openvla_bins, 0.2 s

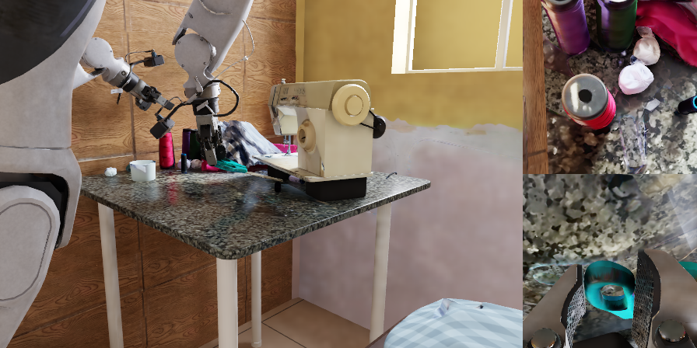R -113 -31 965, 10 95 31, 2 -31 95, 25. L -297 -202 1250, 61 47 64, 65 17 -74, 121. Camera 250, 0 -98 -20

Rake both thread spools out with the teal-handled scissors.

133 131 120 127 114 123 0 128 128 128 128 128 128 255
